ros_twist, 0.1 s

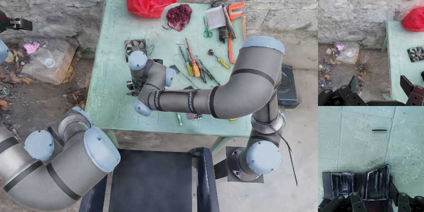R 352 72 26, 6 0 -100, -14 99 -1, 56. L 375 490 444, 51 1 -86, 2 -100 -1, 87. Camera -161 -26 1108, 37 1 -93, 5 -100 1

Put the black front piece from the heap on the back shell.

right_twist: {linear: {x: 0.001, y: -0.004, z: 0.044}, angular: {x: -0.02, y: 0.00, z: -0.01}}
right_gripper: {position: 0.056}
left_twist: {linear: {x: 0.000, y: 0.000, z: 0.000}, angular: {x: 0.00, y: 0.00, z: 0.00}}
left_gripper: {position: 0.087}
